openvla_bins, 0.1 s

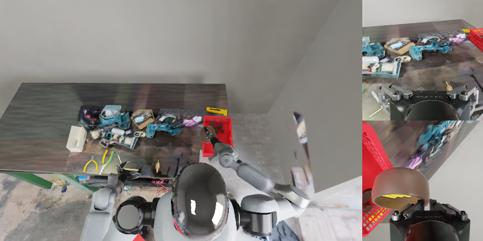R 158 52 1279, -32 -55 77, -65 -47 -60, 11. L -278 260 1172, 26 -37 89, 96 23 -19, 102. Camera 1313, -1 -53 -85

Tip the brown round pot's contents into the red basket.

138 126 128 127 119 149 0 128 128 128 128 128 128 255
